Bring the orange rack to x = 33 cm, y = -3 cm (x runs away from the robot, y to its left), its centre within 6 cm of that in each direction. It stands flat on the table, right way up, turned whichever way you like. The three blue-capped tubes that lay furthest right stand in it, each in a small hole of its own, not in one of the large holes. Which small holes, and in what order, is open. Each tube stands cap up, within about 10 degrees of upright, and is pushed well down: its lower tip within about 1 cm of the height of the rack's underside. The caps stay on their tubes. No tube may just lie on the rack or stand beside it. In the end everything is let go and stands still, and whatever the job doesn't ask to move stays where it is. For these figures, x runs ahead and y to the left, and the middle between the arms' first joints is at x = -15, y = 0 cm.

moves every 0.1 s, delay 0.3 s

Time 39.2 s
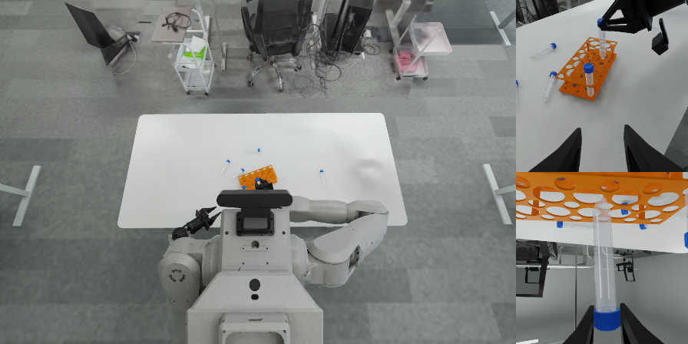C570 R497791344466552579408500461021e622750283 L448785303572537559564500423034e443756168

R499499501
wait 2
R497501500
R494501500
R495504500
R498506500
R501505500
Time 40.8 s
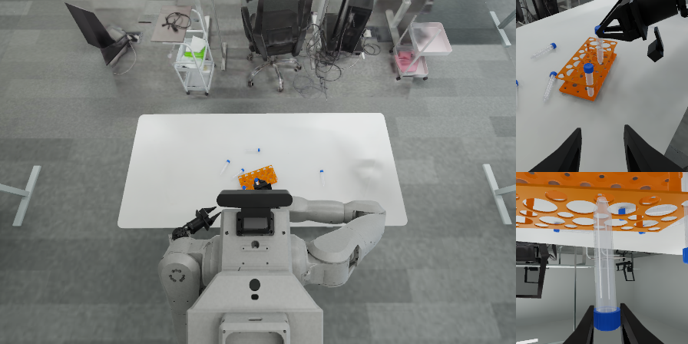C570 R495796345466551579408500460021e620752284 L448785303572537559564500423034e443756168

R500508499
R500508499
R500509500
R500509499
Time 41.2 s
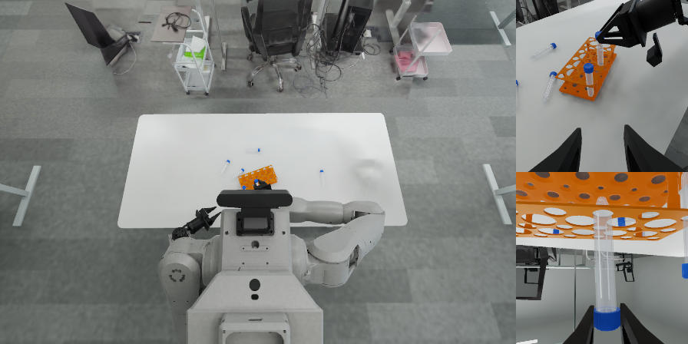C570 R495799345466551579408500460021e619753283 L448785303572537559564500423034e443756168

R500509499
R500506499
R500506499
R500507500
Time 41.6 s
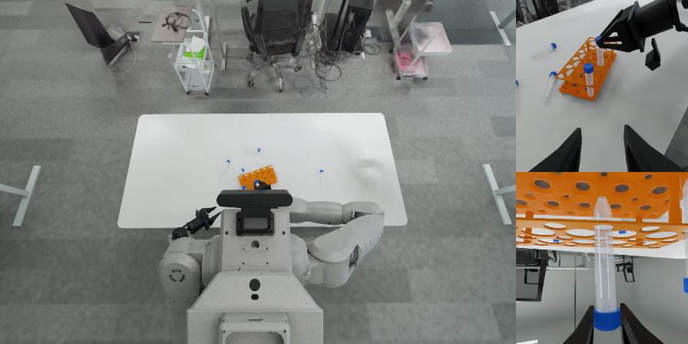C570 R495802345466551579408500460021e619753283 L448785303572537559564500423034e443756168

R500509500
R500509499
R500508499
R500509499
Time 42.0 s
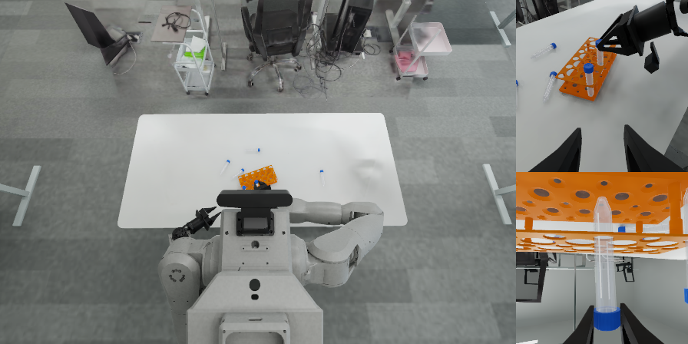C570 R495804345466551579408501460021e619754282 L448785303572537559564500423034e443756168

R500508500
R500505499
hold
hold
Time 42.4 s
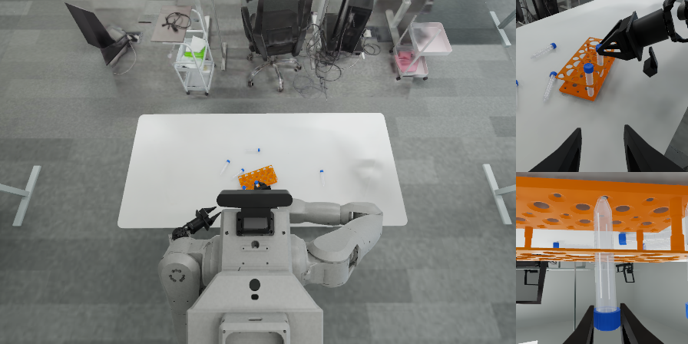C570 R495807345466551579408500460021e618754282 L448785303572537559564500423034e443756168

hold
R501501500499500501523
R501501500499500501523
R501498500500500500516
R501496499
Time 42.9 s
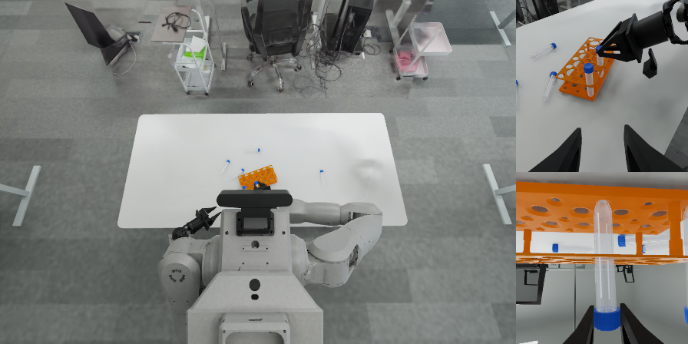C570 R495807345466551579408500460026e618755282 L448785303572537559564500423034e443756168

R502486497
R504477495
R516474496500502504500
R527474500501504509500
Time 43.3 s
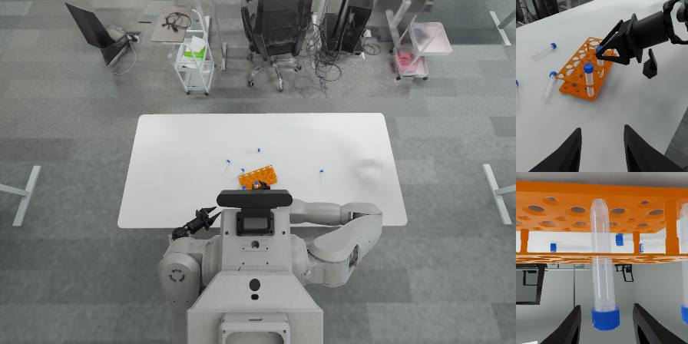C570 R494806344465551578408499460042e619754281 L448785303572537559564500423034e443756168

R536483503500507513500
R537493502499508516500
R533498502498508517500
R532499502497508517500
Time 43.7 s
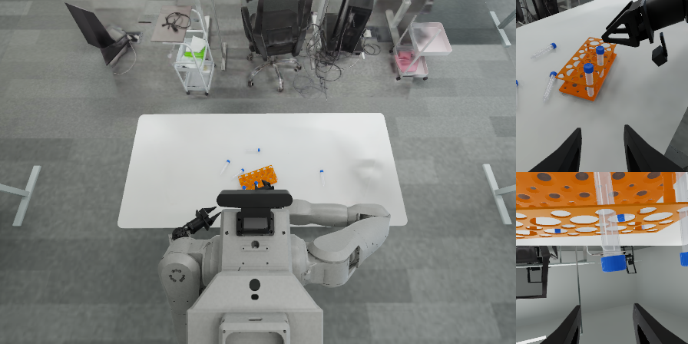C570 R502795343463546581407488464042e626748277 L448785303572537559564500423034e443756168

R531498504497508517500
R531498506497508517500
R530500505495508516500
R531501506494509516500e513487480
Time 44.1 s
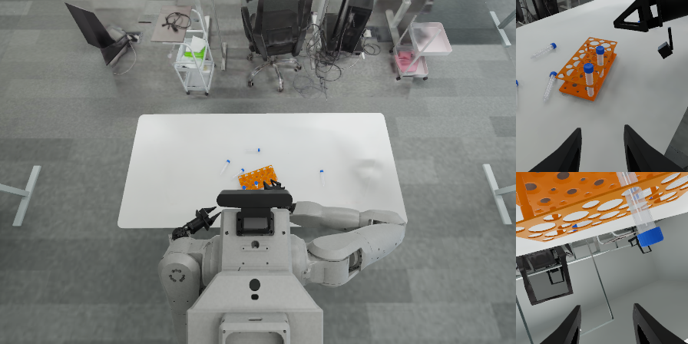C570 R513794344460538584411463474042e634742269 L448785303572537559564500423034e443756168

R530501506494509516500e512488481
R529504503493509516500
R528506501491508515500
R528502505492509515500
